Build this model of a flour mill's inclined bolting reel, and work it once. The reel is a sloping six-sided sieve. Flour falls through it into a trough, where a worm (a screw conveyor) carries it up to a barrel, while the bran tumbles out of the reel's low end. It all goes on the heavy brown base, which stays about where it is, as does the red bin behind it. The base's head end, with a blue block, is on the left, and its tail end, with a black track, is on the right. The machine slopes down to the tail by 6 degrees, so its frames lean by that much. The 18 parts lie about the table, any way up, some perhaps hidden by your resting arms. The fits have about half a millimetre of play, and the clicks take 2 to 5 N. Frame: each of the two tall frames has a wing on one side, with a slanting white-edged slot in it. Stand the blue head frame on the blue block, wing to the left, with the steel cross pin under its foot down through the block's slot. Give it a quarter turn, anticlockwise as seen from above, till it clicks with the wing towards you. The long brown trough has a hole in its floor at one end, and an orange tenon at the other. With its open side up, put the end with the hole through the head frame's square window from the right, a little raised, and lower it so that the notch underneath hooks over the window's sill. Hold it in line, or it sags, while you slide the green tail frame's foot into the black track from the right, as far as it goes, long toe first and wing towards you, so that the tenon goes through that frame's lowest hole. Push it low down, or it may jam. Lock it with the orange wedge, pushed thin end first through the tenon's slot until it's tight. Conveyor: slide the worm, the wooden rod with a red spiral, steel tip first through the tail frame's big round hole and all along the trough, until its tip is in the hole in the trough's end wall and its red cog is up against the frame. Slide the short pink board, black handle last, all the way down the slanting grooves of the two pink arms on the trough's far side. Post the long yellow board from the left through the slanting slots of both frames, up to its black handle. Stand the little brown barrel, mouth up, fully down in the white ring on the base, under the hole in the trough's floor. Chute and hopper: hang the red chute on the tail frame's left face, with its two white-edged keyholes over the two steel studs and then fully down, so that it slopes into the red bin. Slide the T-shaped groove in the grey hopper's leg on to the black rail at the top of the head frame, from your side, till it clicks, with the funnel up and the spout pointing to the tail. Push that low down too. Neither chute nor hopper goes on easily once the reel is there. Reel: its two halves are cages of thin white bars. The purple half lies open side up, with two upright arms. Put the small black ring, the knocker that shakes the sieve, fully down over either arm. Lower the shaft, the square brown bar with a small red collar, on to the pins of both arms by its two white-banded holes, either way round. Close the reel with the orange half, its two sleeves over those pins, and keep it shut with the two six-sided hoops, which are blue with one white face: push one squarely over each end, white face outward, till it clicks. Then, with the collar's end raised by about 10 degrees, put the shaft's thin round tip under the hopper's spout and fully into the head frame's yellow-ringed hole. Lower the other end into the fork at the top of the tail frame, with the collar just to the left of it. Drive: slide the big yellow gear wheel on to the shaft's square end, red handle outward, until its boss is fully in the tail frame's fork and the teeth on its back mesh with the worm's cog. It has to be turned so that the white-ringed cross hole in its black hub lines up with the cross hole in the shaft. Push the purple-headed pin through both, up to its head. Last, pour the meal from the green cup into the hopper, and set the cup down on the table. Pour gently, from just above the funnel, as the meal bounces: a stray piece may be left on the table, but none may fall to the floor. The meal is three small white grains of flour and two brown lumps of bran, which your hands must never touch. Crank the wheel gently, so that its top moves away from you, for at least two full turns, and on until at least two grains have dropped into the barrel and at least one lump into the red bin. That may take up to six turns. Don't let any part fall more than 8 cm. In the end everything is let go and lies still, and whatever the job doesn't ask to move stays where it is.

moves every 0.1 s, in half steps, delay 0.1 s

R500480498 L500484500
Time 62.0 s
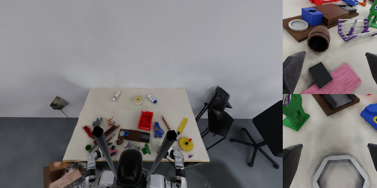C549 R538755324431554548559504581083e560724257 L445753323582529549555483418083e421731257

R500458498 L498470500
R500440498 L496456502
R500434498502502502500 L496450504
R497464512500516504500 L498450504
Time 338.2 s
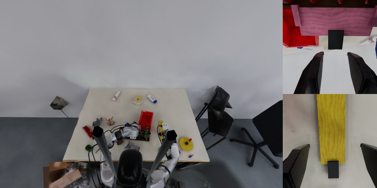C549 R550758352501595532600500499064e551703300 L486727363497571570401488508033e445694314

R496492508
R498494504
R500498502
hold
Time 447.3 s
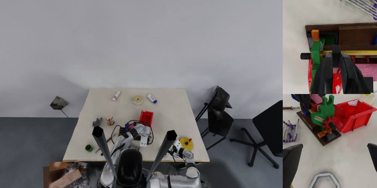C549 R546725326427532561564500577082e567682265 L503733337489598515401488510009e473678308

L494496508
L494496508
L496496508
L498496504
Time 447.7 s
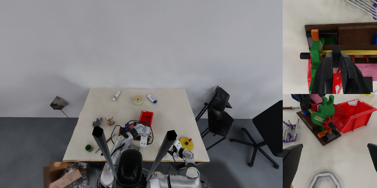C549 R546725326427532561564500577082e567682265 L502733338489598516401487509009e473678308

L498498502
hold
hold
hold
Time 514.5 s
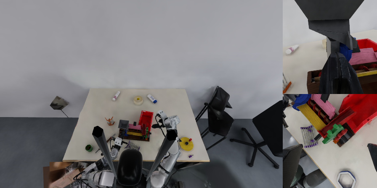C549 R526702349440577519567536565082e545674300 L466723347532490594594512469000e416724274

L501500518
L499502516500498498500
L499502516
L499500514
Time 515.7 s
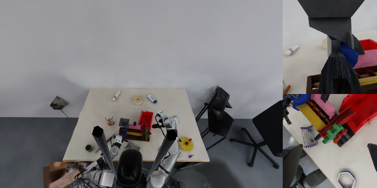C549 R526702349440577519567536565082e545674300 L466723351532489594594512470000e417725276

L498498504
hold
hold
hold
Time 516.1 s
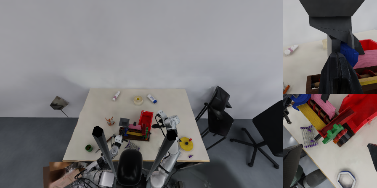C549 R526702349440577519567536565082e545674300 L466723351532490594595512469000e417725277

L498496502
L498494502498500498500
L498494504
L498496508
L498496506
L498496504
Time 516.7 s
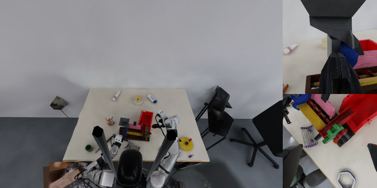C549 R526702349440577519567536565082e545674300 L466723352532491594595510469000e417725277

L498496502
L498498502
L498496502
L498496502
L498498502
L498498502
L498498498
L500500492
L500500492
L500500494
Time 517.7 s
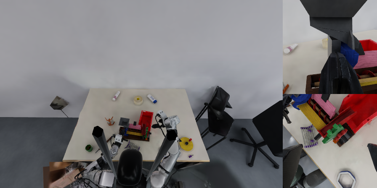C549 R526702349440577519567536565082e545674300 L465723351531491595595510470000e417725277

L502498494
L502500496
L502500496
L500500496
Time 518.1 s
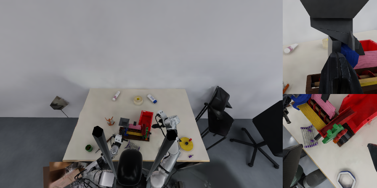C549 R526702349440577519567536565082e545674300 L466723351531491595595510470000e417725277

L500500496
hold
hold
hold
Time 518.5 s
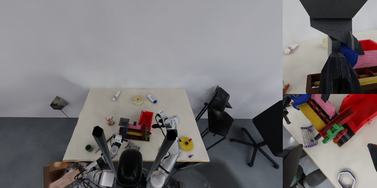C549 R526702349440577519567536565082e545674300 L466723351531490594595510470000e417725276

hold
L495504480
L488506461498500498500
L489502448498506504500
L495492450503510512500
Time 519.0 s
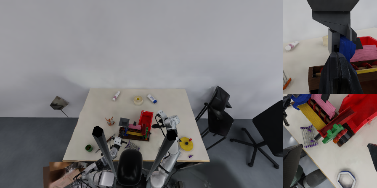C549 R526702349440577519567536565082e545674300 L464725345532493595594511469000e414722273

L508492456501518522540
L520496459501524528540
L526504463498528530532
L528512465496528530512
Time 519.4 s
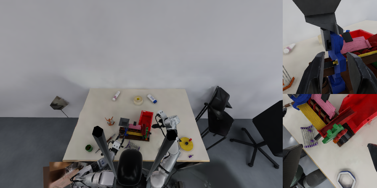C549 R526702349440577519567536565082e545674300 L465724338544498590587525457039e410714269

L526522469494530530500
L527526471494530530500
L521534477492530530500
L519540479490528531500
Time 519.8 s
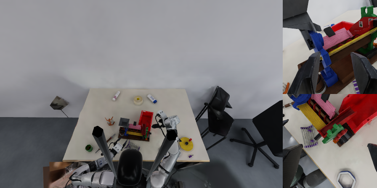C549 R526702349440577519567536565082e545674300 L470728332559511580571538442041e408707270

L513546485488528531500
L507552490488528533500
L500556494488528533500
L494560498486526533500
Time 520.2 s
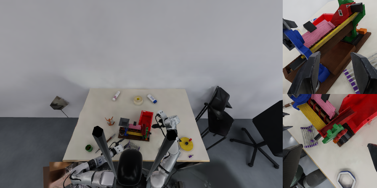C549 R526702349440577519567536565082e545674300 L473734330570526566552546428041e408704272

L484560501484526533500
L478558501482526535500
L466552502482526533500
L456546502482526533500
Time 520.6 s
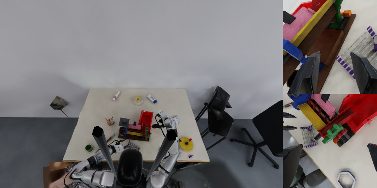C549 R526702349440577519567536565082e545674300 L471743329574545550529547416041e408703275

L442534501479524529500
L436524501479526529500
L422508498481526527500
L416494498483524523500
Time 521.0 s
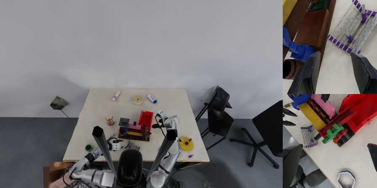C549 R526702349440577519567536565082e545674300 L461748328571563531504540408041e408701276

L434488499489516515500
L438480501495514512500
L428478496495516516500
L430476498497514516500
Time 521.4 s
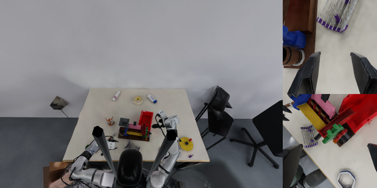C549 R526702349440577519567536565082e545674300 L449747325567573516487533406041e408698277

L428484496495514518500
L423492490495514522500
L434494493497510518500
L433506485495512522500
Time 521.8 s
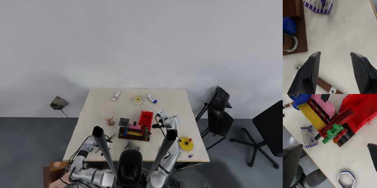C549 R526702349440577519567536565082e545674300 L438746322559581506473526407041e408697277

L429512484491512526500
L441512487493508522500
L445520485491508520500
L449524481489508521500
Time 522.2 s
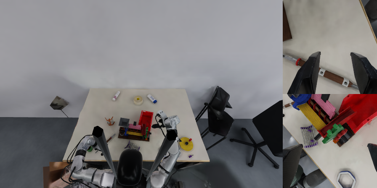C549 R526702349440577519567536565082e545674300 L428749319547588497461517409041e409698278

L449524481489508521500
L461514488493502514500
L471514489495502510500
L476514491495502510500
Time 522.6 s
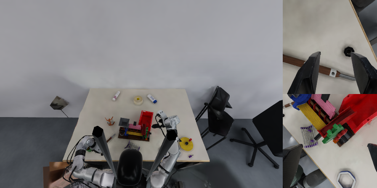C549 R526702349440577519567536565082e545674300 L422753316539592490455509411041e409700279

L476514491494502508500
L478510493494500508500
L480510493494498506500
L482508495496498506500
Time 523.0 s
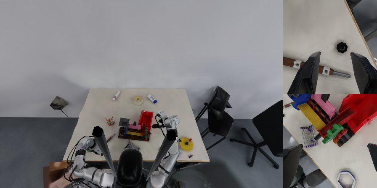C549 R526702349440577519567536565082e545674300 L419755314533593485452503413041e409701280

L484508495496500506500e502492508
L484508495496500506500e503490510
L484508493496498506500
L488506495496494502500
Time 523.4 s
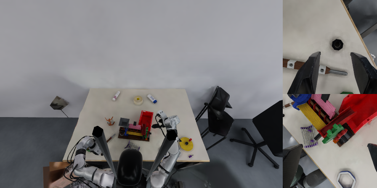C549 R526702349440577519567536565082e545674300 L418757312530594482449499414041e409701281

L490498501
L492496504
L494496504
L494496504
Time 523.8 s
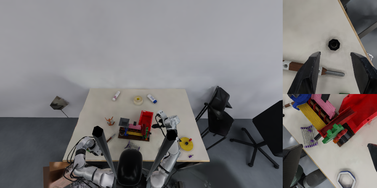C549 R526702349440577519567536565082e545674300 L417757312529594482450499414041e409700281

L496496504
L500496504
hold
hold
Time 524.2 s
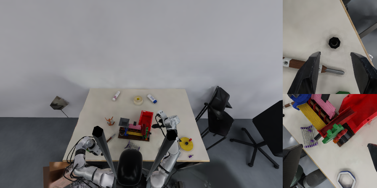C549 R526702349440577519567536565082e545674300 L416757312530594482451499413041e409700281

hold
L506510500500512504500
L510522497498526508500
L510534491499526510500
